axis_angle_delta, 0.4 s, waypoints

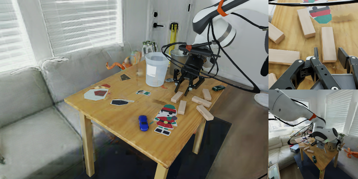R 511 -41 21, 4 75 -67, 100 -4 1, 43. Camera 323 605 420, 48 -71 -52, -83 -56 0

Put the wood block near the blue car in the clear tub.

position: 0.4 0.3 -0.3; rotation: -0.41 0.33 0.85 0.3; gripper: 4.2
